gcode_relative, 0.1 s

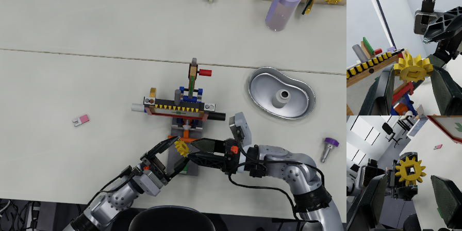R 227 -33 161, 13 99 -8, 62 -14 -77, 53. L 233 -9 154, 59 -74 33, -63 -68 -37, 40. Camera 68 2 925, 29 1 -96, 5 -100 0

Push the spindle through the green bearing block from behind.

T1 G91 G1 X-0.1 Y-2.2 Z0.6 A0.0 B0.0 C0.0 S53.8
T2 G91 G1 X0.0 Y0.0 Z0.0 A0.0 B0.0 C0.0 S0.0
